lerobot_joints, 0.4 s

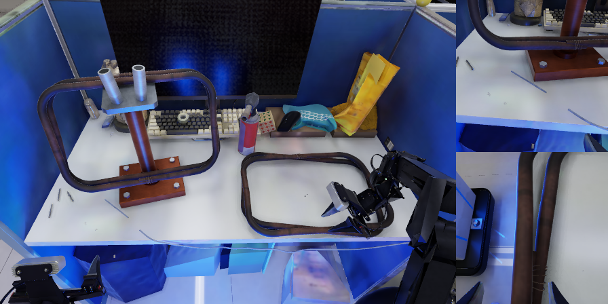R joints -23 125 95 -85 -40 -122, 345 -328 70, -7 72 -69, 99 1 -10, 44. L joints -8 10 4 -8 -7 -4, 247 292 138, 97 -2 -25, 0 -100 5, 88. Camera -3 2 719, 69 -8 -72, -8 -100 4
{"right_j1.pos": -22.7, "right_j2.pos": 125.2, "right_j3.pos": 94.8, "right_j4.pos": -85.3, "right_j5.pos": -40.4, "right_j6.pos": -121.6, "right_grip.pos": 51, "left_j1.pos": -8.2, "left_j2.pos": 10.0, "left_j3.pos": 4.4, "left_j4.pos": -7.5, "left_j5.pos": -6.8, "left_j6.pos": -3.8, "left_grip.pos": 100}

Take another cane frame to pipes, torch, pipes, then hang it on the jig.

{"right_j1.pos": -22.9, "right_j2.pos": 126.7, "right_j3.pos": 95.0, "right_j4.pos": -85.0, "right_j5.pos": -40.0, "right_j6.pos": -121.7, "right_grip.pos": 52, "left_j1.pos": -8.2, "left_j2.pos": 10.0, "left_j3.pos": 4.4, "left_j4.pos": -7.5, "left_j5.pos": -6.8, "left_j6.pos": -3.8, "left_grip.pos": 100}
